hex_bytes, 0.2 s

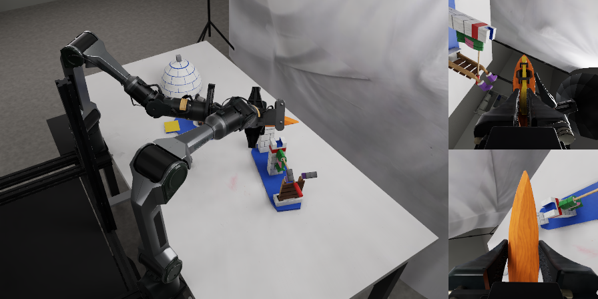R 101 734 902, 31 64 70, -7 75 -66, 41. L 19 734 919, 99 10 -9, 13 -91 39, 10. Camera 1009, 0 69 73, 100 0 0

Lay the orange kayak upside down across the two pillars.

800800800800800800B4D8008008008098077F6FFD
